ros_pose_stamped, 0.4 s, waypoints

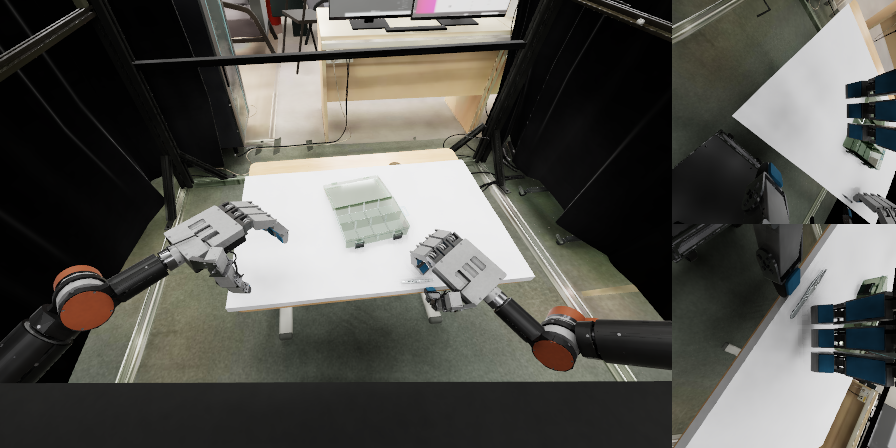R 501 -231 12, 30 3 -95, -95 -10 -31, 30, tips -100 -66 136, -97 -107 133, -71 -124 130, -45 -139 126. L 477 197 115, -4 -7 -100, 98 -19 -3, 120, tips -103 42 146, -143 184 138, -113 200 137, -83 213 136. Base. Head 0 50. Camera 129 -1 686, 64 1 -77, 0 -100 -1
right_pose: {position: {x: 0.5015, y: -0.2313, z: 0.0119}, orientation: {x: -0.735, y: 0.660, z: -0.104, w: 0.115}}
right_gripper: {position: 0.0298}
right_thumb: {thumb_x: -0.1003, thumb_y: -0.0656, thumb_z: 0.1359}
right_index: {index_x: -0.0965, index_y: -0.1072, index_z: 0.1330}
right_middle: {middle_x: -0.0709, middle_y: -0.1236, middle_z: 0.1298}
right_ring: {ring_x: -0.0446, ring_y: -0.1388, ring_z: 0.1260}
left_pose: {position: {x: 0.4766, y: 0.1968, z: 0.1153}, orientation: {x: 0.769, y: 0.637, z: -0.037, w: 0.012}}
left_gripper: {position: 0.1204}
left_thumb: {thumb_x: -0.1030, thumb_y: 0.0420, thumb_z: 0.1457}
left_index: {index_x: -0.1431, index_y: 0.1838, index_z: 0.1383}
left_middle: {middle_x: -0.1134, middle_y: 0.1997, middle_z: 0.1371}
left_ring: {ring_x: -0.0826, ring_y: 0.2134, ring_z: 0.1358}
base: {forward: 0.0000, left: 0.0000, turn_left: 0.000}
head: {pan: 0.001, tilt: 0.873}

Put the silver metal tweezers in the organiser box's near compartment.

right_pose: {position: {x: 0.5008, y: -0.2319, z: 0.0077}, orientation: {x: -0.735, y: 0.660, z: -0.104, w: 0.115}}
right_gripper: {position: 0.0329}
right_thumb: {thumb_x: -0.1003, thumb_y: -0.0661, thumb_z: 0.1356}
right_index: {index_x: -0.0963, index_y: -0.1070, index_z: 0.1329}
right_middle: {middle_x: -0.0707, middle_y: -0.1233, middle_z: 0.1296}
right_ring: {ring_x: -0.0444, ring_y: -0.1385, ring_z: 0.1257}
left_pose: {position: {x: 0.4766, y: 0.1968, z: 0.1152}, orientation: {x: 0.770, y: 0.637, z: -0.036, w: 0.013}}
left_gripper: {position: 0.1218}
left_thumb: {thumb_x: -0.1029, thumb_y: 0.0419, thumb_z: 0.1457}
left_index: {index_x: -0.1429, index_y: 0.1834, index_z: 0.1384}
left_middle: {middle_x: -0.1130, middle_y: 0.1990, middle_z: 0.1374}
left_ring: {ring_x: -0.0822, ring_y: 0.2126, ring_z: 0.1360}
head: {pan: 0.000, tilt: 0.872}
